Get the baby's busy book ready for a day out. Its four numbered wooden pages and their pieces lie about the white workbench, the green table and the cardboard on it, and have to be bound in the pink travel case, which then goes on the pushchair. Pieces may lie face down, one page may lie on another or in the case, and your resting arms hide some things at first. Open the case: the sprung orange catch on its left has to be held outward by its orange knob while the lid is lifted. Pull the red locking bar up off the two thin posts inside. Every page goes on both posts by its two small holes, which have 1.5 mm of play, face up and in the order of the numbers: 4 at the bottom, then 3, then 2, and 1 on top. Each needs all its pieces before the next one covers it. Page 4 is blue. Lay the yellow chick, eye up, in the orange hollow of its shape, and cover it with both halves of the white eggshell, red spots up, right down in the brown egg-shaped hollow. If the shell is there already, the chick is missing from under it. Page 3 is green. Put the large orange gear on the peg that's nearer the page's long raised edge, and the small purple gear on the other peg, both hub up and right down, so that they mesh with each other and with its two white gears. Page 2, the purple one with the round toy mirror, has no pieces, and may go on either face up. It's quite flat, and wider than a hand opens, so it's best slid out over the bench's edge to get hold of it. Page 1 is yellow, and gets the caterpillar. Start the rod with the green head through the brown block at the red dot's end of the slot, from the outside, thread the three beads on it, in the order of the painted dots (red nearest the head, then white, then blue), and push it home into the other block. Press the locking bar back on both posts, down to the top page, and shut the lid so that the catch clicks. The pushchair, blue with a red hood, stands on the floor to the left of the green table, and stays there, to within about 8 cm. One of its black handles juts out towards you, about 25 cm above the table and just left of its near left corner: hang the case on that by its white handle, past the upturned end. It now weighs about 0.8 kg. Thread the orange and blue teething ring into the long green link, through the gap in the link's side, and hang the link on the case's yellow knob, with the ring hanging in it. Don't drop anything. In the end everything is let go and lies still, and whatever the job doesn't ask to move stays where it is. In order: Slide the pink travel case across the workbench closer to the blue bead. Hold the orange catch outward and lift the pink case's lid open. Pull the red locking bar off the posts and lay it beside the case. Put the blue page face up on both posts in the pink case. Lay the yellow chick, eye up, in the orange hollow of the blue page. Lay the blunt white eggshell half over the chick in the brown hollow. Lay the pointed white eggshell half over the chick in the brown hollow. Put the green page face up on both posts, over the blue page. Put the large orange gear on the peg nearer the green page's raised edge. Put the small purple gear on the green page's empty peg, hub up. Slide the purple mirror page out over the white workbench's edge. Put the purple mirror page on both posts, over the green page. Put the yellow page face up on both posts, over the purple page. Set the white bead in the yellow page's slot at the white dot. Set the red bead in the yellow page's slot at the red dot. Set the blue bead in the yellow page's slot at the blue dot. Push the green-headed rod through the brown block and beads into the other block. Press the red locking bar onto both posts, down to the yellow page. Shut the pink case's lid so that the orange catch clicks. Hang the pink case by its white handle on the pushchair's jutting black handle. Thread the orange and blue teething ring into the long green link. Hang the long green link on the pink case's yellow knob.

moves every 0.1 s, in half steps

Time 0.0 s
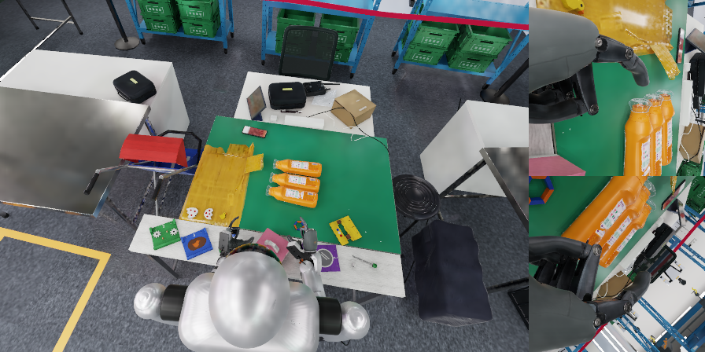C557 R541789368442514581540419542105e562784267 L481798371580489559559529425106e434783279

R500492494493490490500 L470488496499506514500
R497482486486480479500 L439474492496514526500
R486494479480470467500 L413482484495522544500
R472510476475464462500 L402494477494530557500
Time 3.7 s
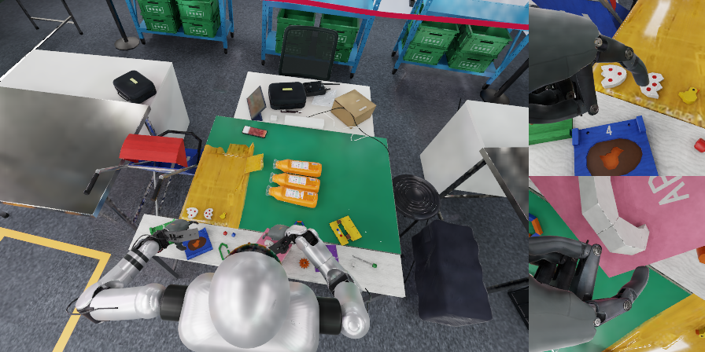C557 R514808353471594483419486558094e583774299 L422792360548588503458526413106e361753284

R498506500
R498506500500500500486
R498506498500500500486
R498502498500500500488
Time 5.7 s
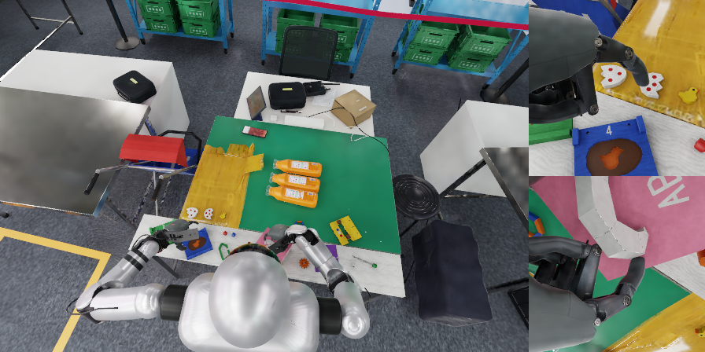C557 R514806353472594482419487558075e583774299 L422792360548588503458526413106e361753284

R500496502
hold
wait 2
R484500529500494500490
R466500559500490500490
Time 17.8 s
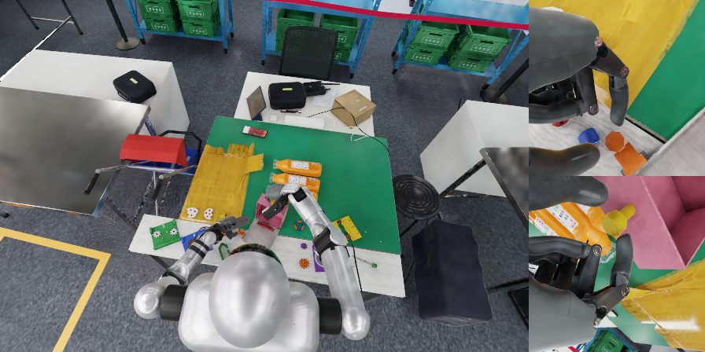C557 R516788399493600505409491542028e565740332 L472821377552585495477508403022e412781303

R502456502 L488450507
R502474502 L492470505
R500490502 L498490502
hold
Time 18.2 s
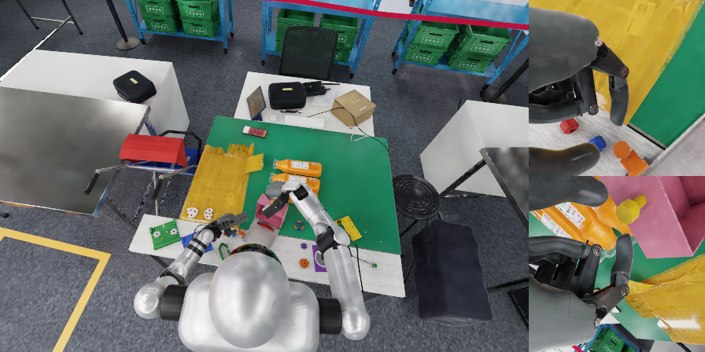C557 R516784400493600505410491542028e568740332 L470816378552585495477508403022e411781303

hold
R525500482500502500500 L526490478502514506500
R552500464 L553480456503526512500
R571532435498506498500 L578492438503536514506
R570558415496508496500 L591508429503542516506
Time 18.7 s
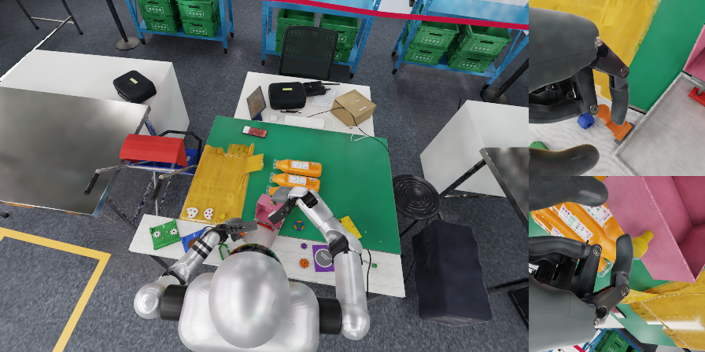C557 R524786390493600506410492544028e582747326 L481815368542590487458506410025e414781304

R569572401494508496505 L591534427503542516500e552504498
R567570401496508498505 L585552434503538514500e558502498
R567570401496508498505e582542416 L570562441499530510500
R567572401496508496500e576530414 L555564456501524510500
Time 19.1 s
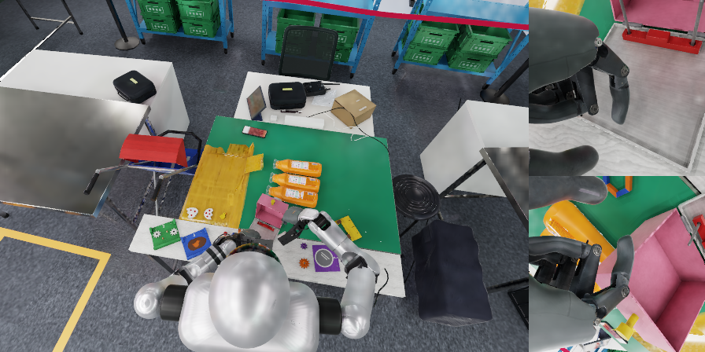C557 R537799371495600504413493549032e599759310 L496826356528594480436503423025e422781304

R569570401496506496500 L529536480500512506500
R565568399496506496500 L513508491
R567568399496508496500 L504498500
R565568399496508496500
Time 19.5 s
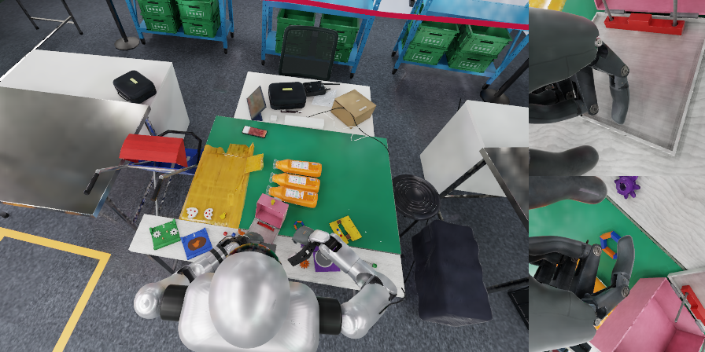C557 R549812351497600504415495553032e611762292 L499829354526594479434501425026e425780305

R567568399494508496505
R565566397494506496505
R542540437496504496500
R516516475
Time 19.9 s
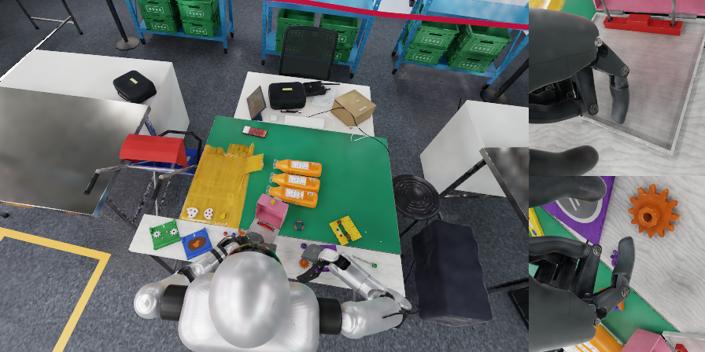C557 R559822336499600501417499556035e618760279 L499829354526594479434502425026e425780305

hold
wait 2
L500508500
L498516502
L498520502
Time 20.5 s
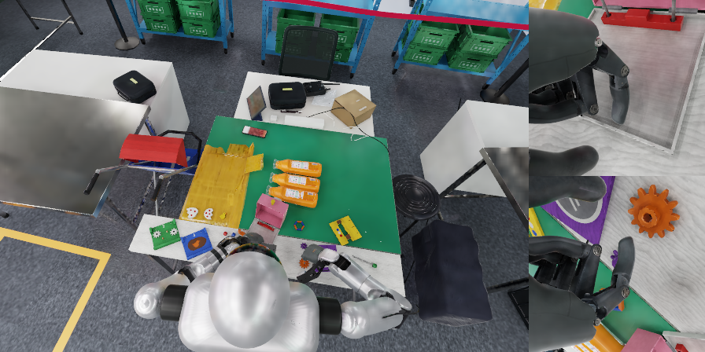C557 R559822336499600501417498556035e618760279 L499831354526594479434502425026e425780305

L498520502
L498510500
hold
hold
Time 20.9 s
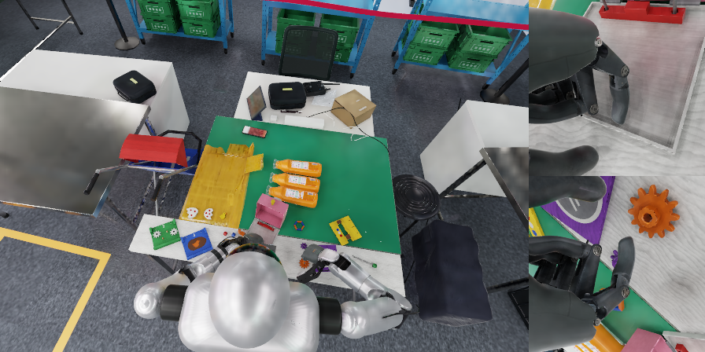C557 R559822336499600501417498556035e618760279 L499833354526594479434501425026e425780305

hold
L500500500
L498504496
L496506494
L495506492
L493504490
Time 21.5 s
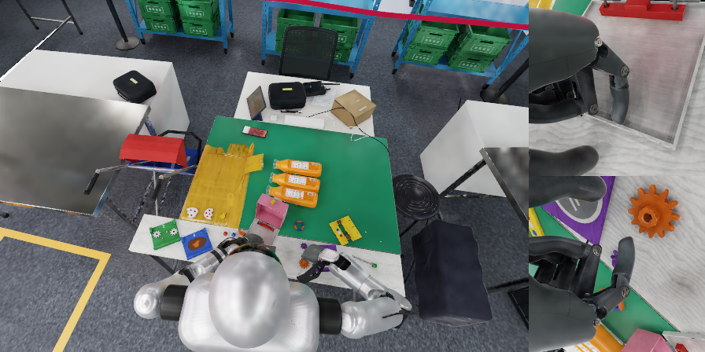C557 R559822336499600501417498556035e618760279 L498834353526594479434502425026e425780304

L493506486
L491510483
L491510481
L491510481
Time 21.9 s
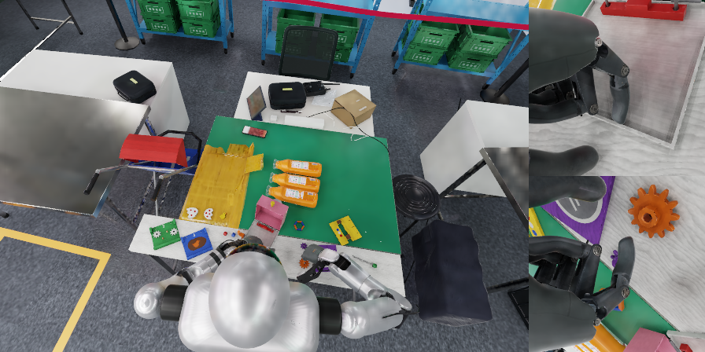C557 R559822336499600501417498556035e618760279 L497834351527594479434502425026e423781303

L491510481
L491510487
L493508492
L496484498
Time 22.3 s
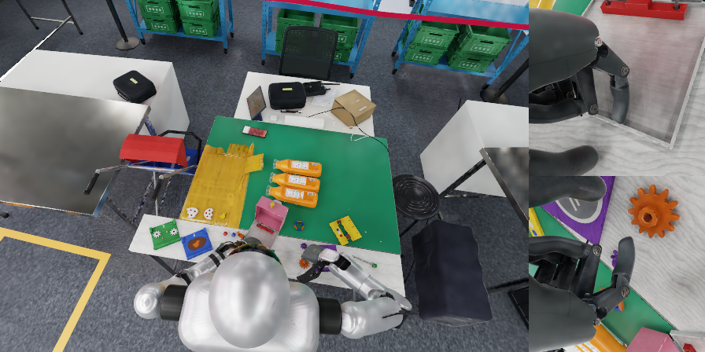C557 R559822336499600501417498556035e618760279 L497834350527594479434503425026e423782301

L498460500
L500468504
L496494502
L494506500
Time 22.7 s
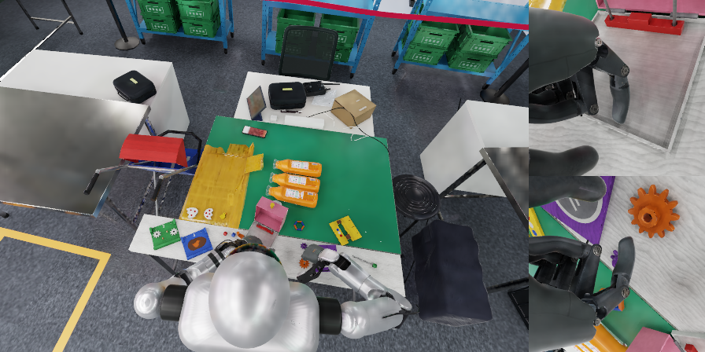C557 R559822336499600501417498556035e618760279 L497829350526594479433502425026e422782301

L496504500
L500500500
hold
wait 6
L510484527512498499500
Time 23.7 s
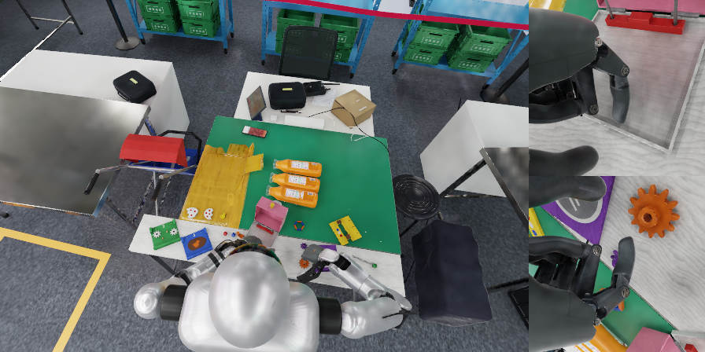C557 R559822336499600501417498556035e618760279 L497829351526594480434503425026e422781302

L518470557526494498500
L528468584538490495500
L533476598542488495500
L537480602544488497500
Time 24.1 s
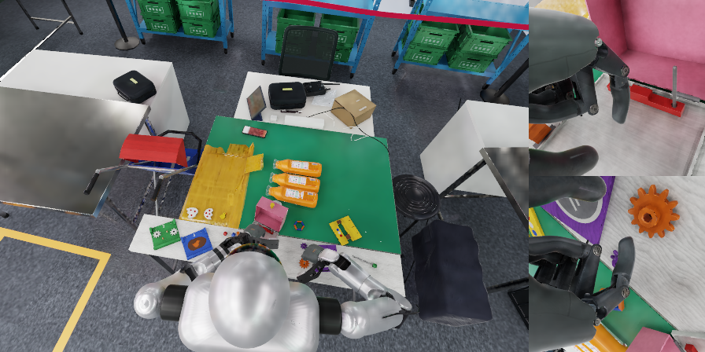C557 R559822336499600501417498556035e618760279 L502824369530595509441526423026e428779307

L538478604544490497500
L524486558526496498500
L509494515506500502500
hold
